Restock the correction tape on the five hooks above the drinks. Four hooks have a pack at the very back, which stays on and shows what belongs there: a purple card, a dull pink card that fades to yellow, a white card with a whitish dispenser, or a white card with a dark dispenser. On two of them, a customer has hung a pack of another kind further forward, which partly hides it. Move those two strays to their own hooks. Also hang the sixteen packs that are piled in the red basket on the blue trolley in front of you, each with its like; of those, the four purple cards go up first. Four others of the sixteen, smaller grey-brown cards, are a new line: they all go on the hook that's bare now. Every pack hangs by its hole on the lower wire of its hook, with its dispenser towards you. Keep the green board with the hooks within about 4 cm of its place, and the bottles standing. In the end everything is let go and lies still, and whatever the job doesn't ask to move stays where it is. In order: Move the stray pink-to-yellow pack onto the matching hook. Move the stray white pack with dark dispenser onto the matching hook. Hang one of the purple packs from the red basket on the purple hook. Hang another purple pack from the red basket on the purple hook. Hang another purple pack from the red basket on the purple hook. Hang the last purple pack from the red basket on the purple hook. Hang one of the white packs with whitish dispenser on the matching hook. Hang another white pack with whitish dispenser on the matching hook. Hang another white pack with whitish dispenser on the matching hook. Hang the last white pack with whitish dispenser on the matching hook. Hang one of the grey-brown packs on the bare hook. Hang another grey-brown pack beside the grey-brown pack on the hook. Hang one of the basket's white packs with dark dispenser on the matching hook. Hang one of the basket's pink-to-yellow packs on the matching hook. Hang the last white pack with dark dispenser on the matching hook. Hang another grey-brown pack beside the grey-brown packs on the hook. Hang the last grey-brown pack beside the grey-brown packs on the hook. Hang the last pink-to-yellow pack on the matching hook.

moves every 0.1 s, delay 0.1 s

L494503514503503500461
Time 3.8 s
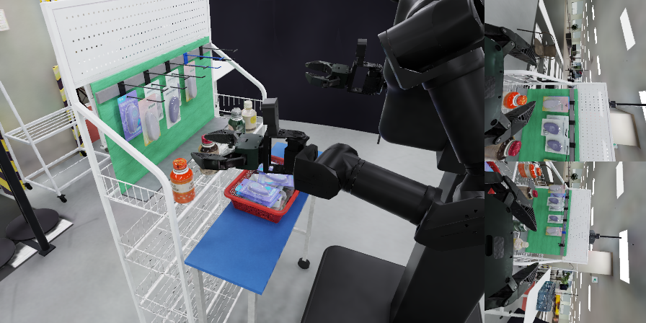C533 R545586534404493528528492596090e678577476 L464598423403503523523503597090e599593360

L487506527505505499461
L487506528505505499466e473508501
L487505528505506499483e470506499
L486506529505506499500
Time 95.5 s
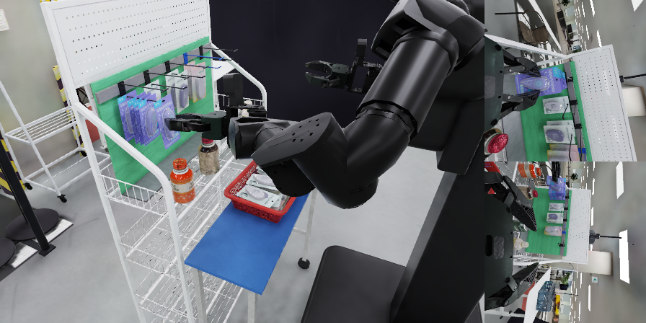C533 R545586534404493528528492596090e678577476 L447595451409510541542519589033e529564346

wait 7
L495502502
L491504504
L489504504
L491502503
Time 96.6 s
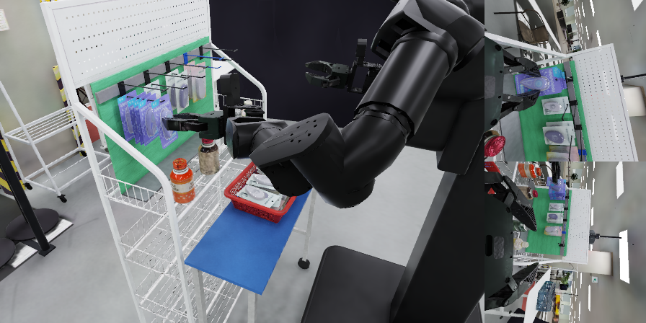C533 R545586534404493528528492596090e678577476 L445595452409509541542519589032e529565347

L492501503
L493501503
L492501503
L492501503
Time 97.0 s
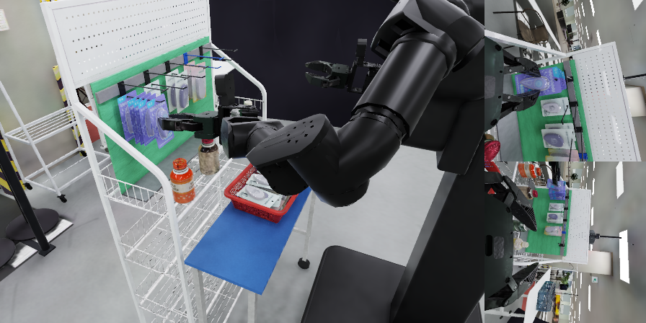C533 R545586534404493528528492596090e678577476 L442595453409509541542519589032e528566349

L494500502
L497500501500500500518
L499501501500500500518
L500501500500500500515
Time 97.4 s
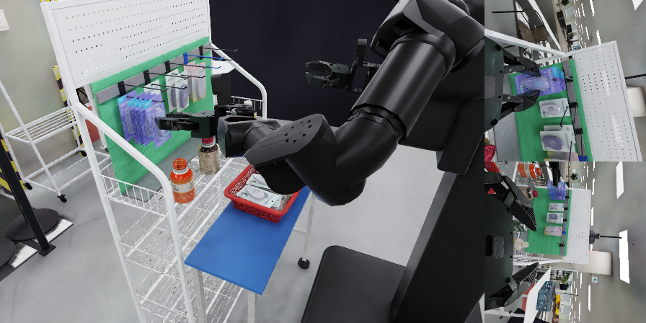C533 R545586534404493528528492596090e678577476 L440595454409509541542519589039e527566350

L500501500500500500507
hold
hold
hold
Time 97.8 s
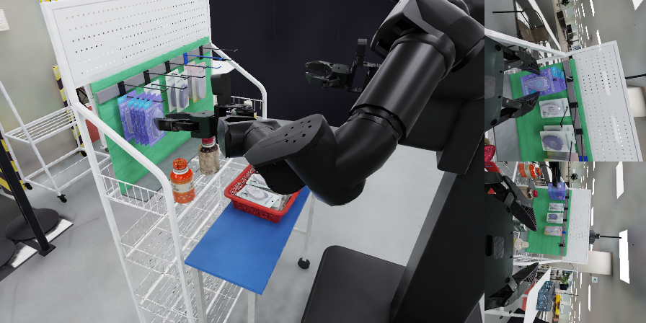C533 R545586534404493528528492596090e678577476 L440595454409509540542519589050e527566350

hold
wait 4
L511501495
L522501490
L532505494498504496505
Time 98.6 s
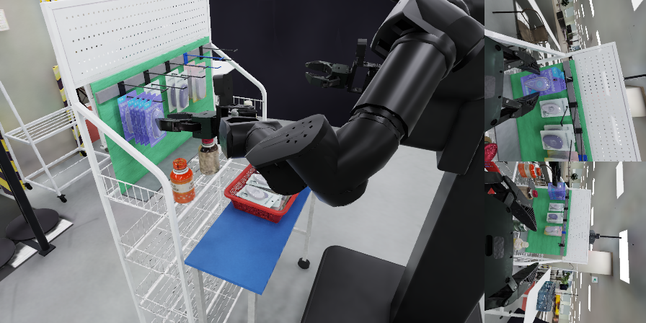C533 R545586534404493528528492596090e678577476 L442595453409509540541519589050e528565349

L537507501496508493505
L536506503495509492500
L536508505495511491500
L536509507495512491500
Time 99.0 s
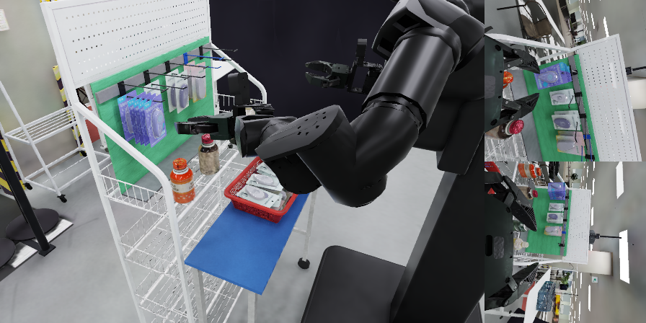C533 R545586534404493528528492596090e678577476 L454598452414518547550519584054e530560342

L525506505496508494500
L524507507496509492500
L529511510495512490500
L519505506496508494500
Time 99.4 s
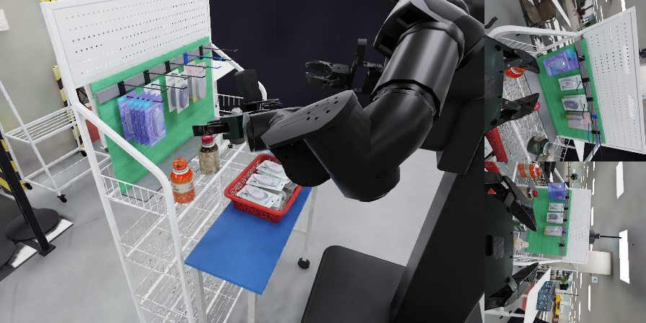C533 R545586534404493528528492596090e678577476 L468603456427534559566516573054e531553338

L518507508496507493500
L524513513495510489500
L526515517495512487500
L523516518495511487500
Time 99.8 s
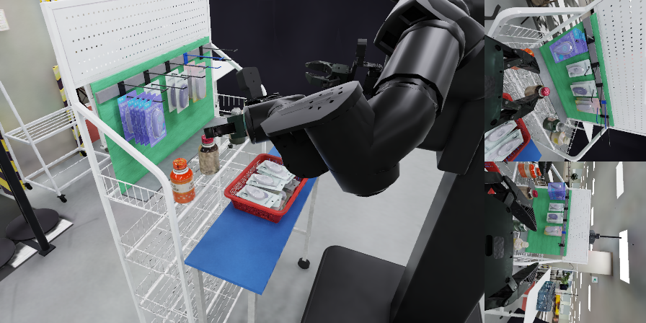C533 R545586534404493528528492596090e678577476 L476608459439546565576512564054e531551337

L521517518494511488500
L521517518494511488500
L520517518494511487500e489515519
L520518518494511487500e488517522
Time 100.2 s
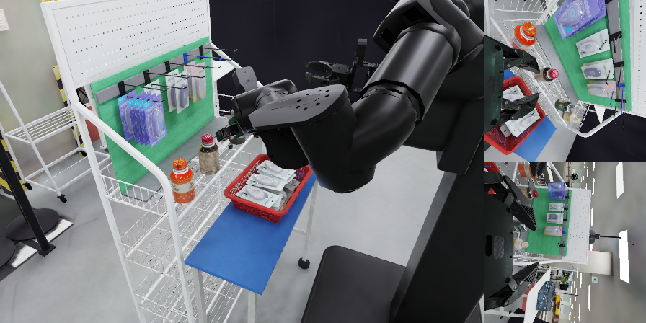C533 R545586534404493528528492596090e678577476 L488617468464563569588498547054e526554343

L509509511491521509500
L500502503488533531500
L502499500487536535500
L505500499491522521500
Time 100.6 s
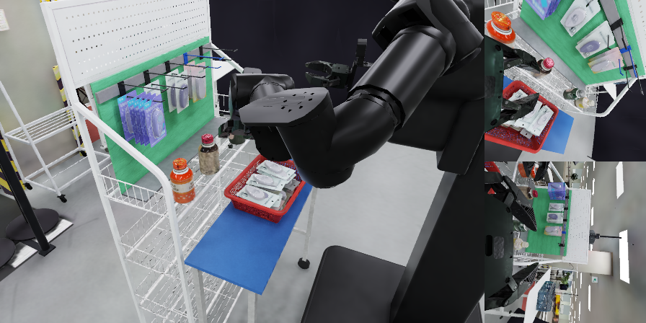C533 R545586534404493528528492596090e678577476 L491620472474567569596524513054e522556348

L504500499492521521500
L501500499494517517500
L505502499492522520500
L501501499493517517500
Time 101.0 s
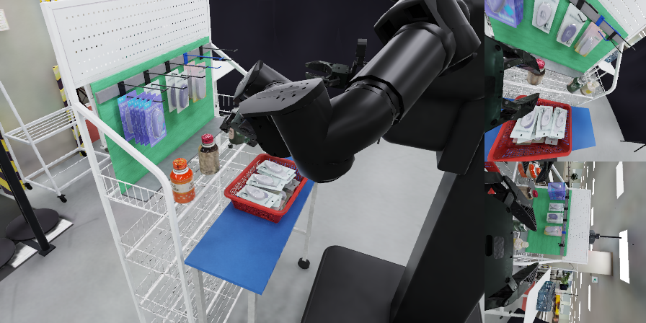C533 R545586534404493528528492596090e678577476 L491620472475567569583551480054e521553348

L504503498491523522500
L501500499488533534500
L502503497485538538500
L502504497485538538500
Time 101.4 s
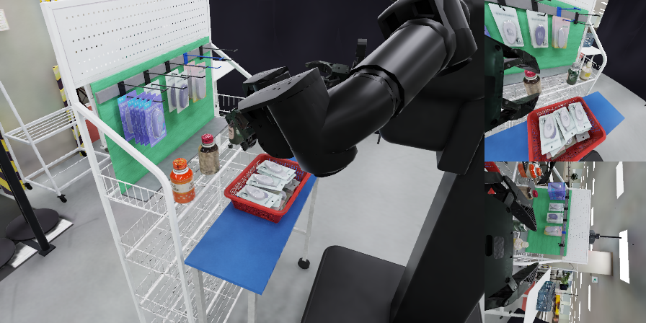C533 R545586534404493528528492596090e678577476 L492619472475567570541573445054e520550347

L498503496486537538500e499494498
L498503496486537537500e498495500
L496502497486536537500
L495499499487537538500
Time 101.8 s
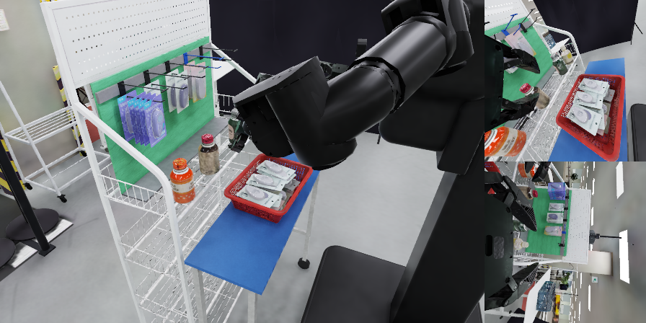C533 R545586534404493528528492596090e678577476 L493620472476568569472564428054e520547347

L499499500487538538500
L508508507489524518500
L521516516491511497500
L520515517493506493500
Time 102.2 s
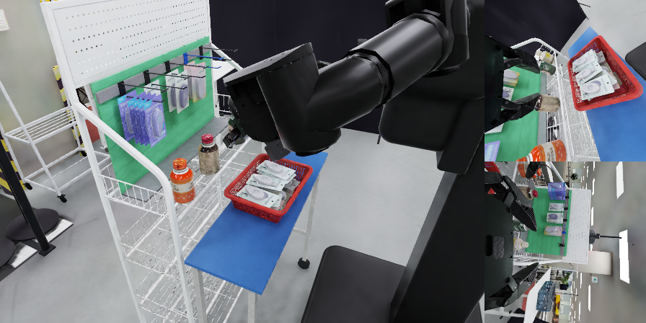C533 R545586534404493528528492596090e678577476 L495623473480572567419527447054e515544352

L516516515491502496500
L519519516489500499500
L523518519489500499500e488516537
L523519517487498501500e491518541
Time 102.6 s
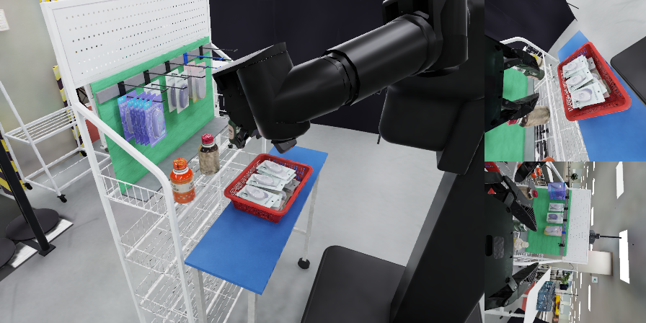C533 R545586534404493528528492596090e678577476 L503630480486582556419523446054e509547366

L523519519487497503500
L520515516490498502500
L518517514489498502500
L517517514488497503500
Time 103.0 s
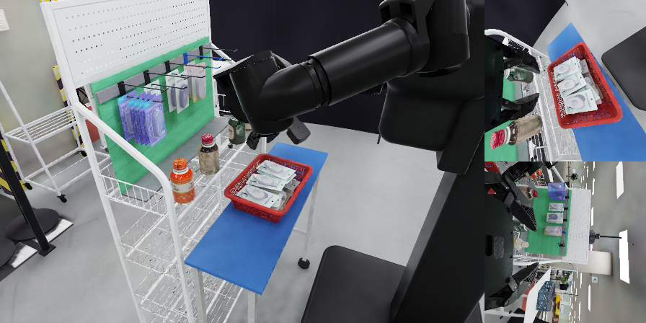C533 R545586534404493528528492596090e678577476 L511637486481590540421510440054e506554383

L519515515490498502500
L509510507494498501500
L507508506495498501500
L507508506495498501500
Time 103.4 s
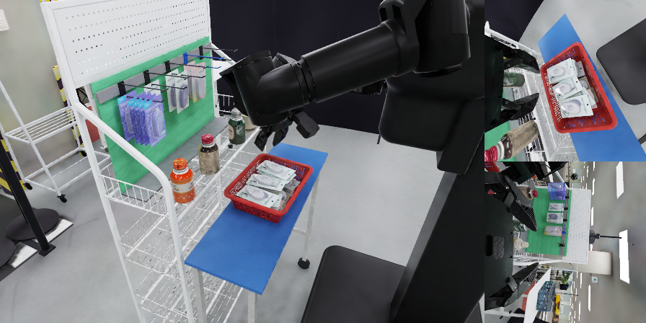C533 R545586534404493528528492596090e678577476 L517642491478593528422500437054e507557397

L510508507495499500500
L506507504495498501500
L505505504497499501500
L505505504497499500500
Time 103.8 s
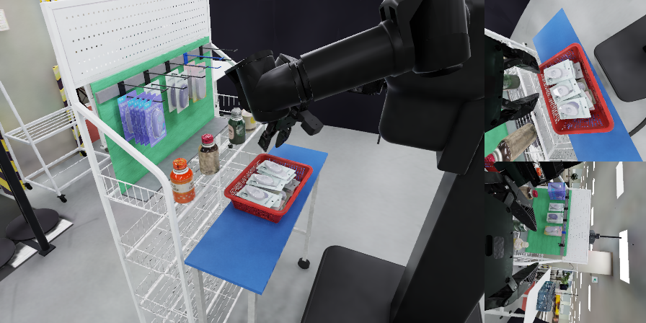C533 R545586534404493528528492596090e678577476 L520645493476595521423495436054e508559405

L504505503497499500500
L505505504497499501500
L505505502497499501500
L504503502
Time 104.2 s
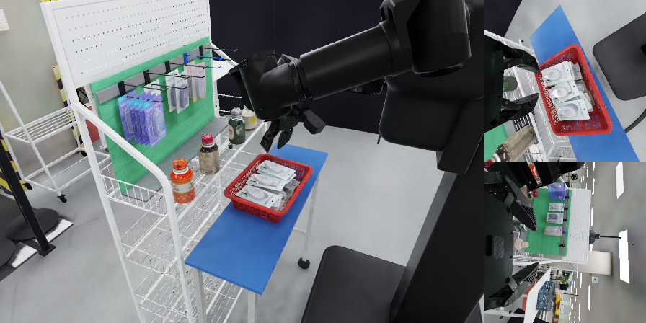C533 R545586534404493528528492596090e678577476 L522647495475595517424491436054e509560409

hold
hold
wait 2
L506513505498500494500
L511526510496500488500
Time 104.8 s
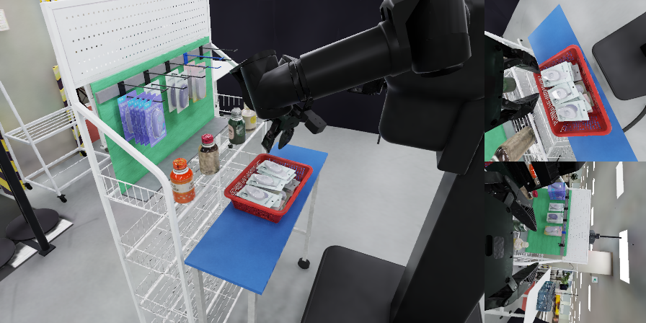C533 R545586534404493528528492596090e678577476 L523648496476596516424492436054e510560411

L507524508497500491500
L501525505498499494500
L503530506498500494500
L500528504498500497500
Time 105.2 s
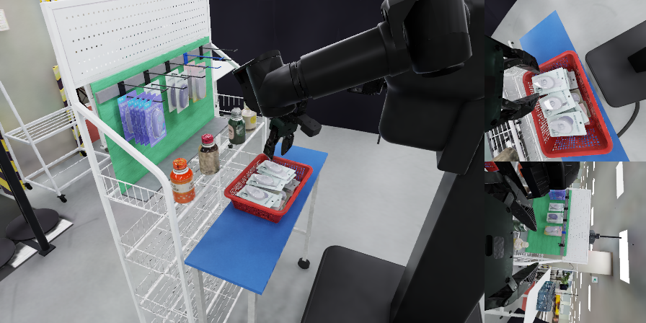C533 R545586534404493528528492596090e678577476 L527658499489599513423500436054e513563417

L497521501e510512506
L497517500e508512503
L500514502
L500507502500500500468
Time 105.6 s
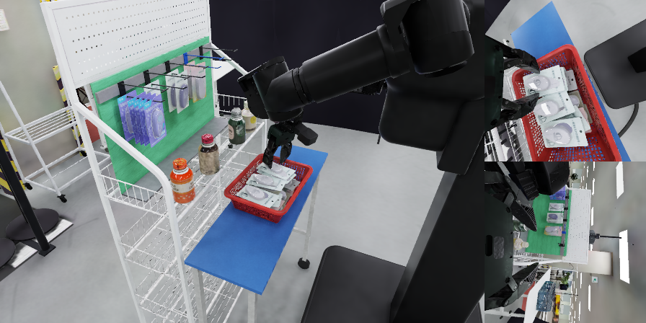C533 R545586534404493528528492596090e678577476 L526667500490599511423500436054e517566421

L500502500500500500468
L500501500500500500475
L500500500500500500485
L500500500500500500485
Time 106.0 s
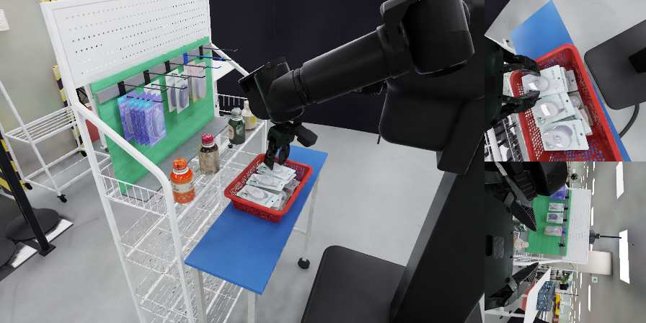C533 R545586534404493528528492596090e678577476 L526668500490599511423500436038e518567421

L500500500500500500485
L500488499501500501490
L501475498501500503490
L501457500505500508490
L502446502508501513490
L505465502505501508490
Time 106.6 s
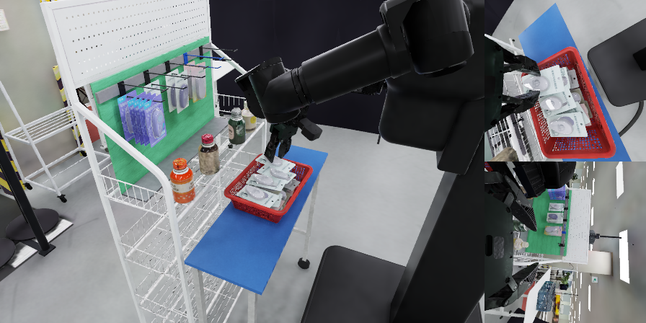C533 R545586534404493528528492596090e678577476 L525657499481597514424495435038e515566416

L507487503e501503496
Le502504498
hold
hold
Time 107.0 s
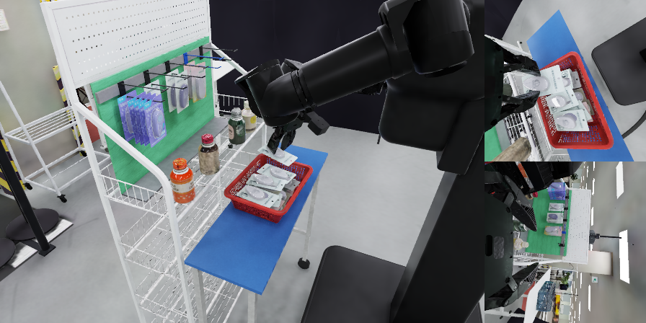C533 R545586534404493528528492596090e678577476 L527651499477596517424493435038e513565412

hold
L486487488507502498490
L473474475515503496490
L465467467517503496490
L473466470518505496490
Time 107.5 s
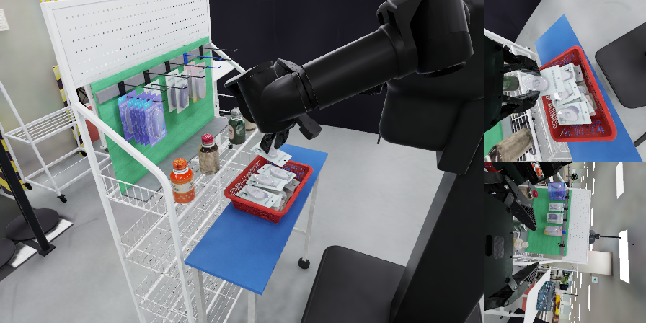C533 R545586534404493528528492596090e678577476 L519645492481594530423505437038e509562396

L471466470518504497490
L470467468517503497490
L470465471516501500490
L468464472515499503490
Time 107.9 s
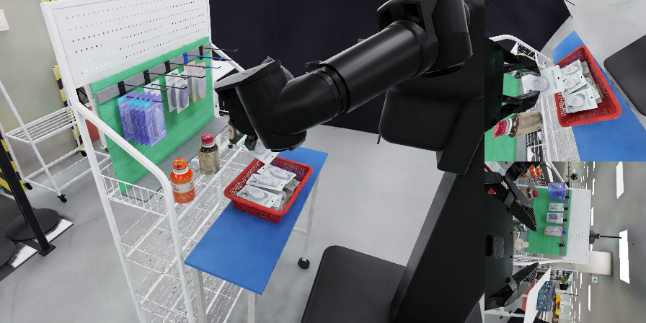C533 R545586534404493528528492596090e678577476 L507632480487583554420523445038e510553367

L473464480513496508490
L475466483511493511490
L492480493512479491490
L500494498514466470490
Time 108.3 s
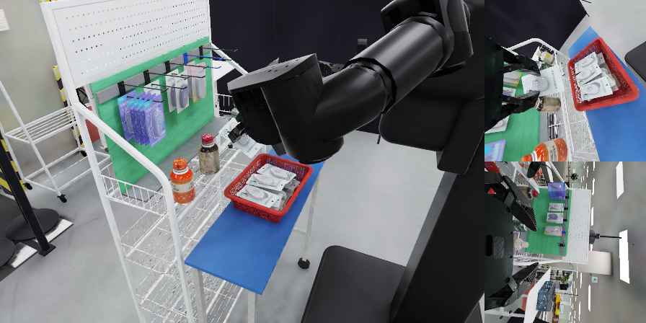C533 R545586534404493528528492596090e678577476 L496619472476572565421524444038e517546350

L502502500514462463490
L500502499513461464490e513519494
L502501499514461464490e512521496
L504501501515461463490
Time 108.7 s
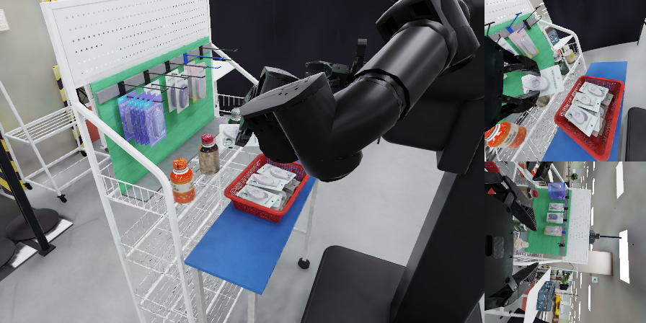C533 R545586534404493528528492596090e678577476 L495617471474570566490566426038e523552346

L503500501514462463490
L503498502515462464490
L501497502515461464490
L502498502514462464490
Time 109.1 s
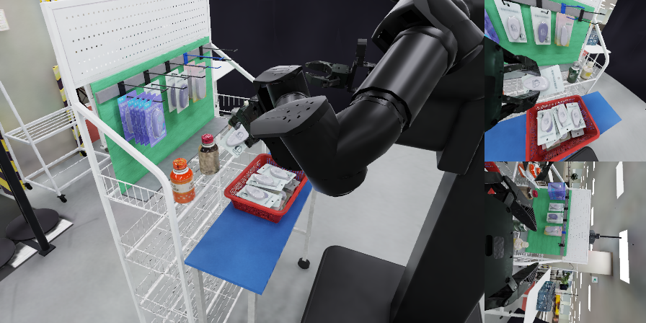C533 R545586534404493528528492596090e678577476 L495618471474570566565563458038e526561348

L499496502514461464490
L497495501515460464490e537564528
L495496499515459464490e551575545
L495499497515458463490
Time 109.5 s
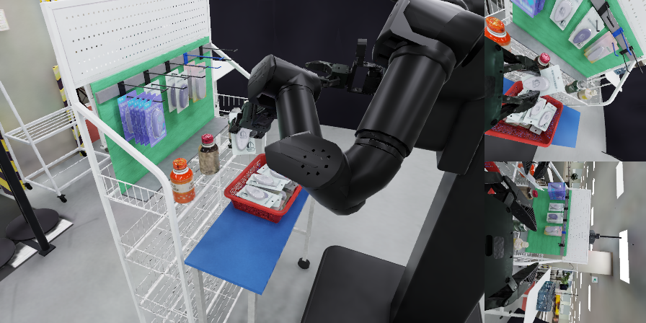C533 R545586534404493528528492596090e678577476 L497618472475571566596527507038e533577355

L487488495512472485490
L481479492508484506490
L481473493506489514490
L487474496506490514490
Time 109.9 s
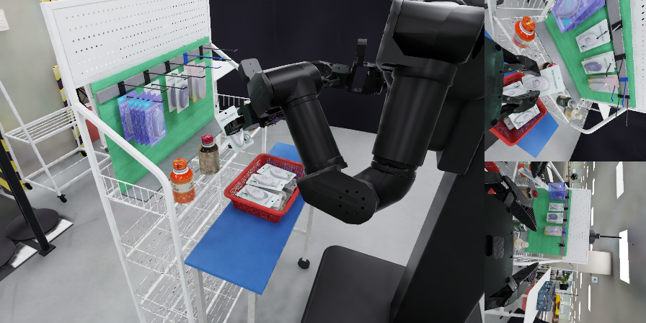C533 R545586534404493528528492596090e678577476 L491612470461564566586502550038e552596370

L484476496505489514490e512498484
L486479498505489513490e508496484
L480483499504489513490
L481486503504489512490
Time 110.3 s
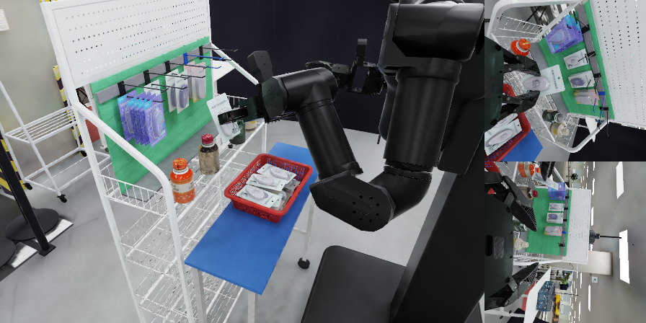C533 R545586534404493528528492596090e678577476 L484603468440551562577513563038e557596366

L478489506504488512490
L476493509505488511490
L476497510504489509490
L479499509503490508490
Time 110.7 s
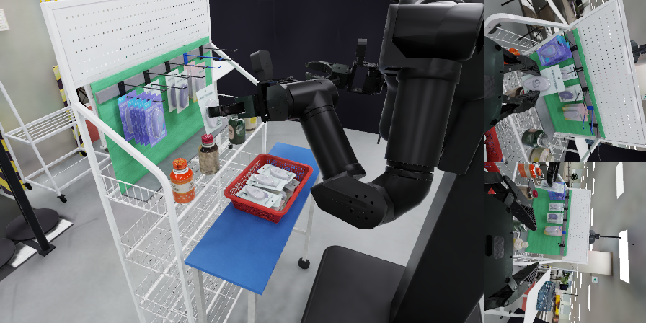C533 R545586534404493528528492596090e678577476 L472597470420532551559522578038e559598368

L483499509502492507490
L491501506501496503490
L492499504501497502490
L489497503502496504490
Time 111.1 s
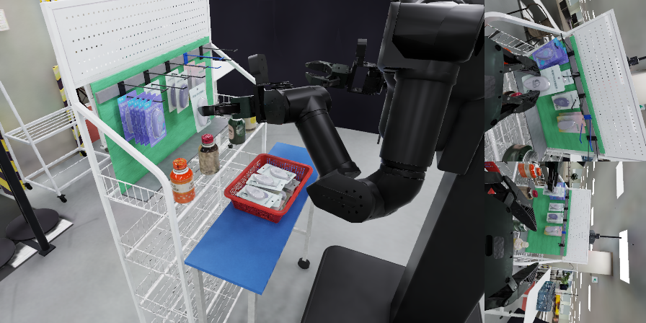C533 R545586534404493528528492596090e678577476 L466597472413525543549525584038e558599373

L490499504502496504490
L493501504501496502490
L493499503501497502490
L493498503501497503490
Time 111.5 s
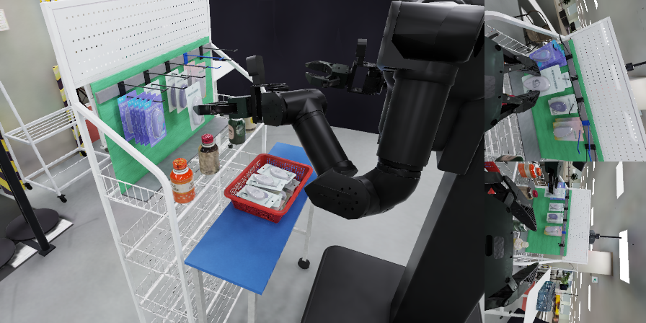C533 R545586534404493528528492596090e678577476 L463596473410520539543525587038e558600376

L493499502501497503490
L495499504501497502490
L496499501
hold
